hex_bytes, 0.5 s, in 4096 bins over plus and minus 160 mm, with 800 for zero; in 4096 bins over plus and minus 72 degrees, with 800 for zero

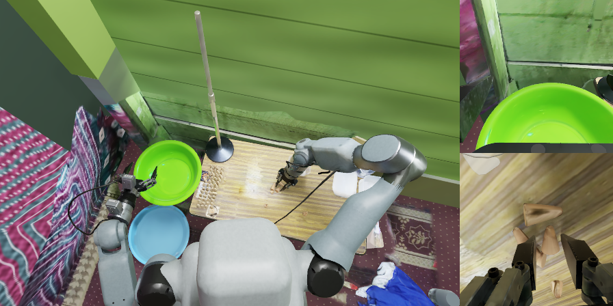R 211 1193 311, -23 94 -23, 72 1 -70, 26. L -357 976 354, 17 28 94, 98 -2 -17, 101. Camera 1210, -2 93 38, 100 2 0

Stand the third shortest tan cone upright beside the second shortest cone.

7B67FE831805805802E2D800800800800800800000
